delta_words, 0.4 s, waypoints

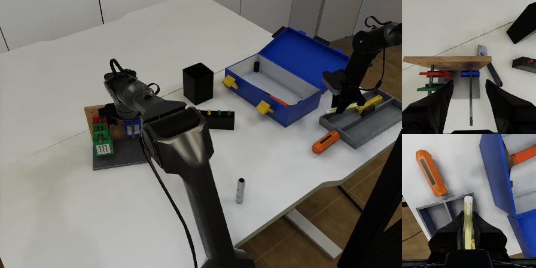R 413 743 912, -15 99 -5, -33 -1 94, 15. L -190 681 792, -10 86 50, 98 -1 20, 64. Camera 803, 0 68 73, 100 0 0

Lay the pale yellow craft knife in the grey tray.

R right 18 up 6 tipnear 1 ccw 1 tipleft 1 close 15 L right 0 tipaway 0
